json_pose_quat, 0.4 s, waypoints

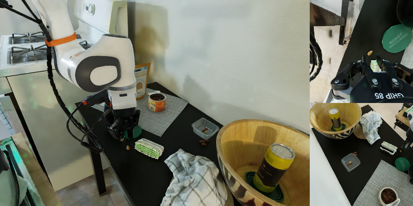R 368 -48 50, -1 -7 -100, 97 23 -3, 37. Camera 95 -437 502, 61 58 -54, 71 -70 5
{"arm": {"position": [0.368, -0.048, 0.050], "rotation": [0.019, 0.620, 0.784, -0.031], "gripper": 0.037}}

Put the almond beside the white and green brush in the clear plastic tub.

{"arm": {"position": [0.370, -0.050, 0.013], "rotation": [0.029, 0.607, 0.794, -0.024]}}
